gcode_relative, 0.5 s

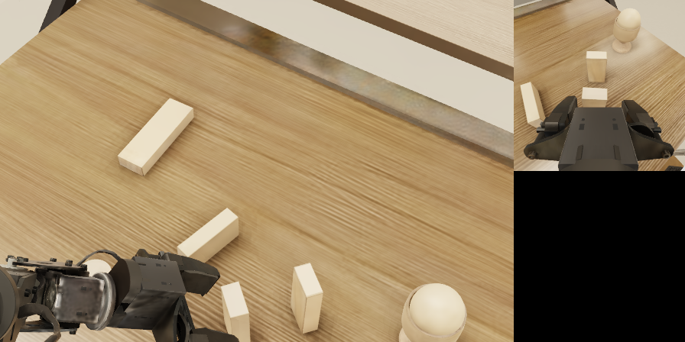R 212 14 62, 60 -54 -59, -64 -77 5, 50. Camera 3 -154 576, 53 32 -79, 53 -85 0

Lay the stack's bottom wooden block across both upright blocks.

G91 G1 X33.1 Y42.5 Z65.4 A5.5 B11.9 C10.3 S51.0
